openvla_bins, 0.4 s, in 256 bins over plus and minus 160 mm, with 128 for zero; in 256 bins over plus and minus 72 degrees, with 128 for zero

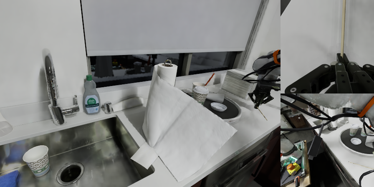R 759 86 888, -6 94 33, -92 -17 34, 4. Camera 438, 4 -91 -40

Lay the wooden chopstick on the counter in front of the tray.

128 137 132 128 128 128 0
